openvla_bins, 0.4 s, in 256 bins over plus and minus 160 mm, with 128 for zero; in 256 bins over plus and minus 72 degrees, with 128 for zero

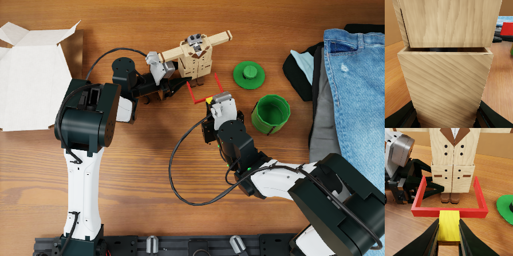R 50 -60 837, -31 -73 61, 95 -30 11, 19. L -22 -159 929, 91 -32 25, 39 88 -28, 46. Camera 866, 2 -32 -95

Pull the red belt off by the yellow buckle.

130 135 137 125 131 127 22 128 128 128 128 128 128 99
